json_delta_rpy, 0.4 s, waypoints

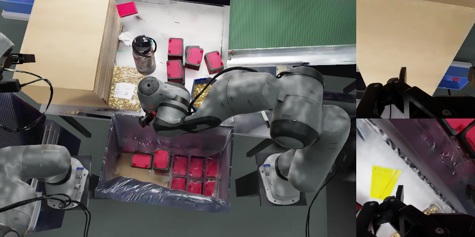R 216 74 128, 0 -1 -100, -64 77 -1, 88. L 353 533 401, 48 0 -88, -1 100 -1, 88. Camera -150 1 1292, 30 -2 -96, -2 -100 1

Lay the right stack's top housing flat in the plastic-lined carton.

{"right": {"position": {"x": 140.1, "y": -77.2, "z": 7.0}, "rotation": {"roll": 0.1, "pitch": 0.0, "yaw": -22.5}}}
